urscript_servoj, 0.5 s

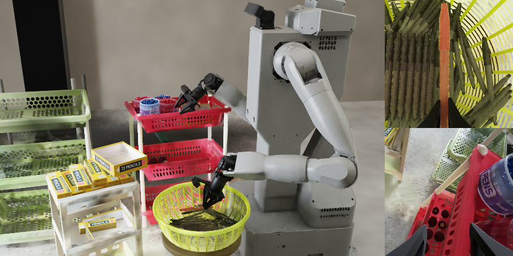R joints 14 5 -3 141 72 -45 71, 447 -211 673, 78 7 -62, 41 -80 43, 46. L joints -21 39 -20 -118 72 41 -49, 372 235 385, 44 -3 -90, 5 -100 5, 8. Camera 588 1736 1286, -10 -93 -34, -99 11 0
servoj([0.2404, 0.0925, -0.0564, 2.4667, 1.2611, -0.7812, 1.2417]) # right
rq_move(126) # right
servoj([-0.3595, 0.6832, -0.3497, -2.0608, 1.2502, 0.7210, -0.8482]) # left
rq_move(232) # left

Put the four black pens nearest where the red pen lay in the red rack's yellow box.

servoj([0.1569, -0.0494, 0.2335, 2.3436, 1.4011, -0.6065, 1.4210]) # right
rq_move(120) # right
servoj([-0.2064, 0.8761, -0.2237, -1.9730, 1.5142, 0.7249, -0.5195]) # left
rq_move(255) # left
